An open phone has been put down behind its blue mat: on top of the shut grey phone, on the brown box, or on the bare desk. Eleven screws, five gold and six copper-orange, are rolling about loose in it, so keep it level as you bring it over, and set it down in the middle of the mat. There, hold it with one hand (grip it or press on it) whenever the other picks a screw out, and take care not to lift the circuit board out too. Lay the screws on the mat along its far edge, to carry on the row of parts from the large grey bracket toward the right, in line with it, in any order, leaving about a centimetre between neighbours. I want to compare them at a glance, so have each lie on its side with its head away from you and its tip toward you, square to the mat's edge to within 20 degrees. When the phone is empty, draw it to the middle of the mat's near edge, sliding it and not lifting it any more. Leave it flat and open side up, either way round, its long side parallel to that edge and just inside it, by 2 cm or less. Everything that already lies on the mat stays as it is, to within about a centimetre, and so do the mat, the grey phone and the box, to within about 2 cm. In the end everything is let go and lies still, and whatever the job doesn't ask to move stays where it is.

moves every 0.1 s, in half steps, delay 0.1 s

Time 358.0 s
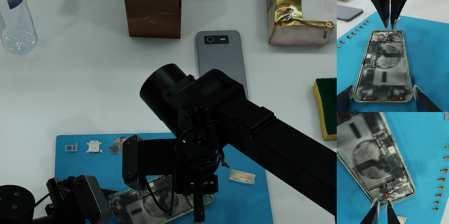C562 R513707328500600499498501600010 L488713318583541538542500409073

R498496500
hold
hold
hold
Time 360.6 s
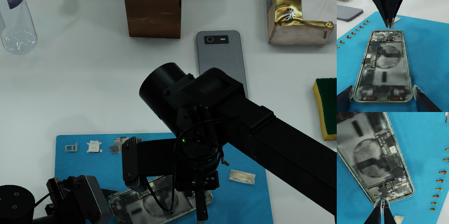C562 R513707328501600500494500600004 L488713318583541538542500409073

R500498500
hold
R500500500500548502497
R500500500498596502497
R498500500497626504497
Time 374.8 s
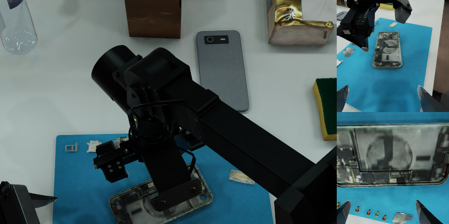C562 R498710337499600501409500459082 L469699309583541538542499409084

R498522500
R501524496
R502520492
R509510485500508502500
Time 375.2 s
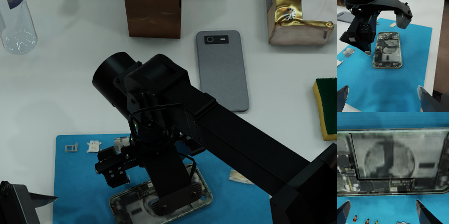C562 R499714336501600499409501459082 L469698309583541538542500409084

R514498482502518502500
R517494477500530502500
R520496473500536502500
R518496471500540502500
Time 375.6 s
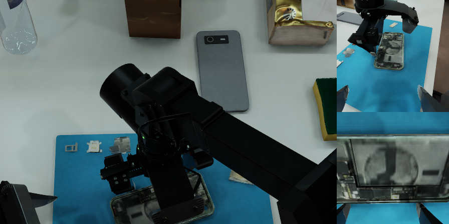C562 R502714332500600500404500473082 L469698309583541538542500409084

R518496471500542502500
R511496465500532502500
R505496462499522504500
R500496469499512504500
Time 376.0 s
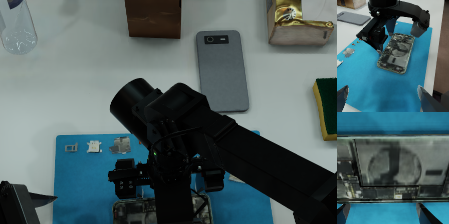C562 R505714326501600501400501493082 L469698309583541538542500409084

R497496475499506504500
R496496479
R496496477
R496496479
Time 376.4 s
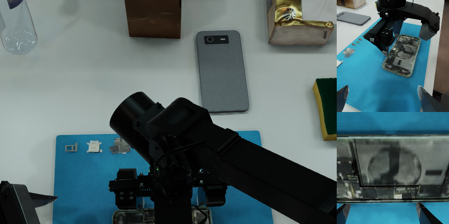C562 R505714323501600501400501495082 L469698309583541538542500409084

R496496481
R496498481
R496498479
R495496483
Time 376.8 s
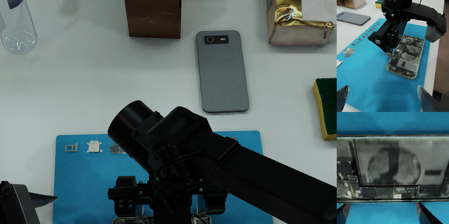C562 R505714320501600502400501495082 L469698309583541538542500409084

R496496489
R497496493
R497498493
R497498493
R497496493
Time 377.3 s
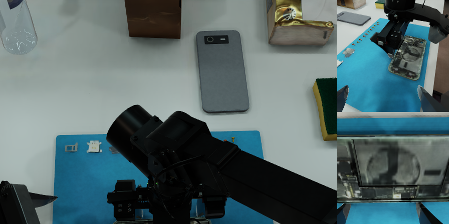C562 R504714319500600502400500495082 L469698309583541538542500409084

R497496495
hold
hold
hold
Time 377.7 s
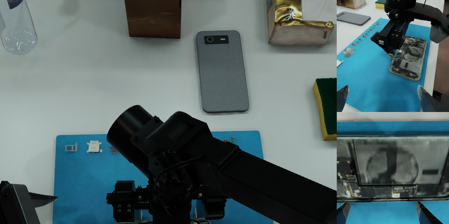C562 R504714319499600501400500495082 L469698309583541538542500409084

R507480505
R514458513
R533438519
R551432522
R558440518
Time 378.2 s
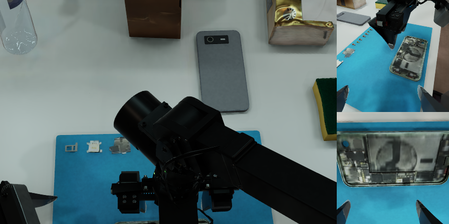C562 R509704320498600500400498496082 L469698309583541538542500409084

R552448514
R531472510
R513488507
R503500505
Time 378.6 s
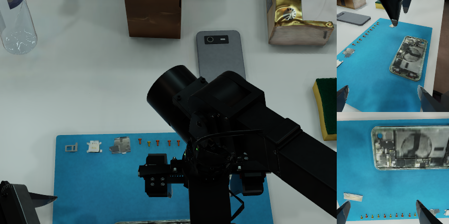C562 R515697322499600499400499496082 L469698309583541538542500409084

R503500507
R503500507
R503500507
R503500507
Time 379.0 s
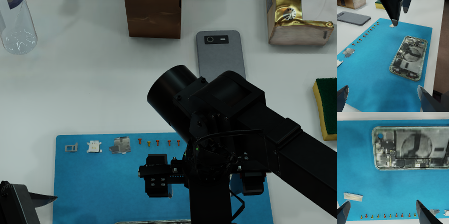C562 R515697322499600499400499496082 L469698309583541538542500409084

R501500504
R501500504
hold
hold
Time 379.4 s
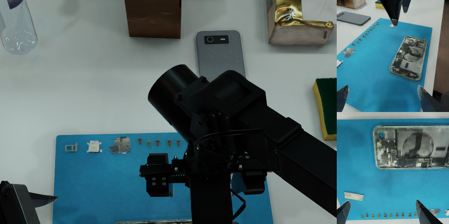C562 R515697322499600500400499495082 L469698309583541538542500409084

hold
hold
hold
hold
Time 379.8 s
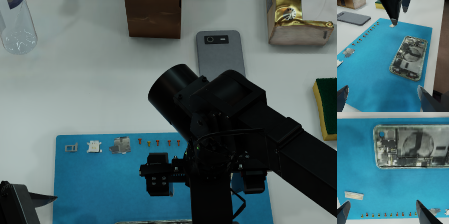C562 R515697322499600500400499496082 L469698309583541538542500409084

hold
hold
hold
hold
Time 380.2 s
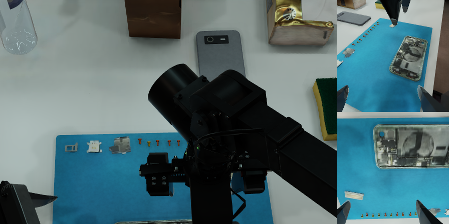C562 R515697322499600500400499496082 L469698309583541538542500409084

hold
hold
hold
hold
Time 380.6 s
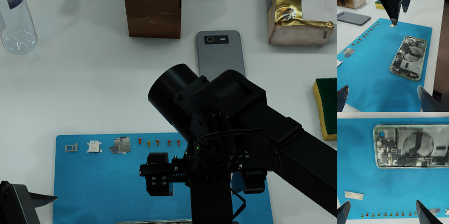C562 R515697322499600500400499496082 L469698309583541538542500409084

done
